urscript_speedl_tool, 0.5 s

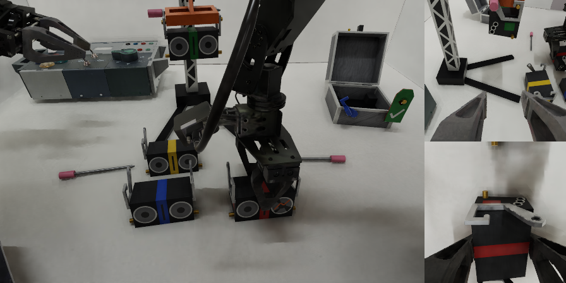R 66 284 256, 1 99 -15, -11 15 98, 54. L -228 137 442, 92 36 15, 15 1 -99, 35. Camera 315, -1 61 79, 100 2 0

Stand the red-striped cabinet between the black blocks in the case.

speedl(in_tool([-0.059, 0.030, -0.095, 0.00, 0.00, -0.02]), a=5) # right
rq_move(208) # right
speedl(in_tool([0.000, 0.000, 0.000, 0.00, 0.00, 0.00]), a=5) # left
rq_move(120) # left
